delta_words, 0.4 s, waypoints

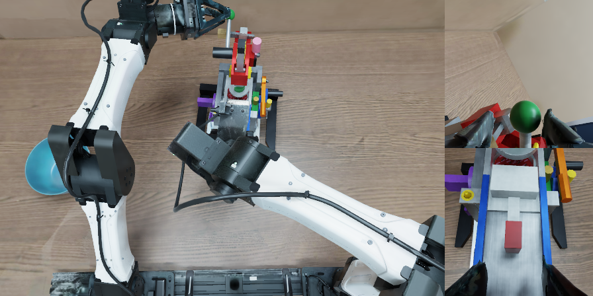R 18 576 243, 9 73 68, 100 -4 -9, 35. L -6 481 481, 96 16 24, 26 -85 -45, 34. Camera 792, -1 94 35, 100 1 0

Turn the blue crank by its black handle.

R right 20 up 30 away 40 tipnear 1 cw 2 tipleft 9 open 1 L left 60 up 10 near 30 tipaway 1 ccw 1 open 1
